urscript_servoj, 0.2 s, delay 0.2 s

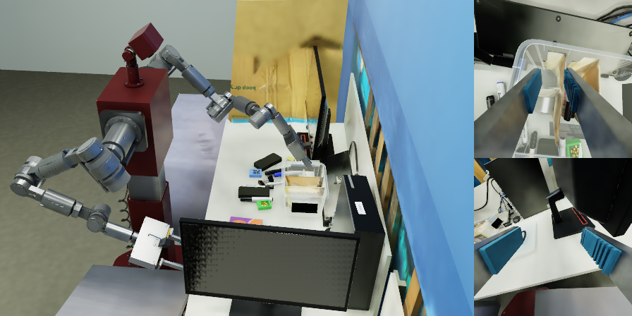R joints 32 -100 84 123 -24 3 -148, 227 -385 163, 93 0 -36, -12 -94 -32, 74. L joints -137 -97 145 -65 -6 79 -64, 620 178 150, 55 2 -84, 17 -98 9, 29. Camera 503 -1498 1314, -9 82 -56, 99 10 0
servoj([0.5663, -1.7416, 1.4644, 2.1468, -0.4191, 0.0489, -2.5796]) # right
rq_move(0) # right
servoj([-2.3837, -1.6956, 2.5222, -1.1284, -0.1059, 1.3858, -1.1215]) # left
rq_move(156) # left

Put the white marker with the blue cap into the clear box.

servoj([-2.3529, -1.4671, 2.4293, -1.4188, -0.2085, 1.6901, -1.2851]) # left
rq_move(158) # left
